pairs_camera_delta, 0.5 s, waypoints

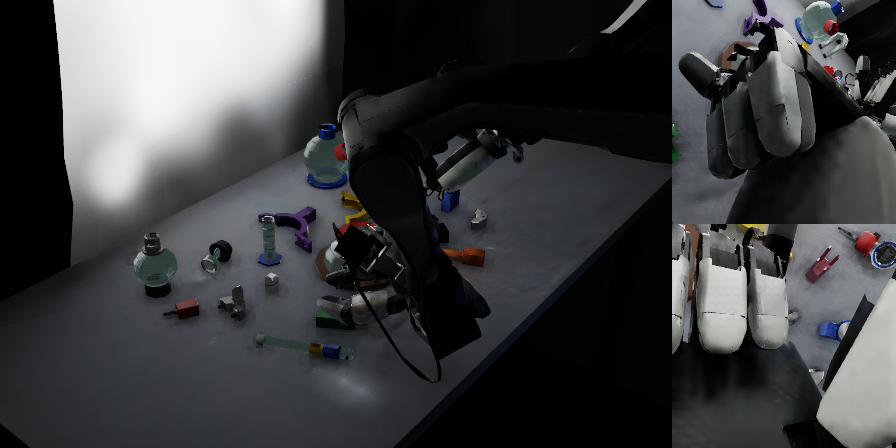R 115 -139 1388, -46 -27 85, 45 -89 -3, 62, tips 42 117 70, 45 30 77, 27 74 5, 40 74 -9, 51 73 -27. L -8 90 1180, -58 60 55, 17 -57 80, 34, tips 35 -103 70, 35 -43 72, 12 -75 5, 24 -76 -10, 38 -77 -26. Camera 737, 0 -86 -51

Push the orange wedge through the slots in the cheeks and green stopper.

R: position x=+0 y=+0 z=+0 rotation rx=-0.1 ry=+0.0 rz=+0.0 grip=-3 thumb thumb_x=+0 thumb_y=+0 thumb_z=+0 index index_x=+0 index_y=-1 index_z=+0 | L: position x=-18 y=-16 z=-1 rotation rx=+1.1 ry=+9.8 rz=-10.7 grip=+6 thumb thumb_x=+0 thumb_y=+0 thumb_z=+0 index index_x=+0 index_y=+0 index_z=+0
